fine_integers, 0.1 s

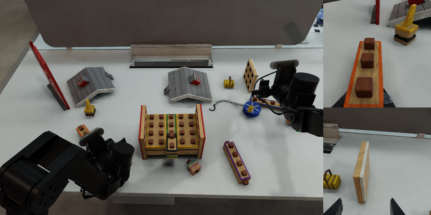R 603 -339 122, 94 8 -32, 9 -100 2, 47. L 411 263 19, 73 63 -26, 65 -76 0, 31. Camera -1 -1 701, 64 4 -77, 2 -100 -3
60260,-33935,12192,-25165,-1273,-18100,4669,41120,26299,1919,-20634,-7709,-15880,3126

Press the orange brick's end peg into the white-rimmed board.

62021,-33209,11014,-25025,-671,-18622,4544,41100,26313,1920,-20634,-7709,-15880,0
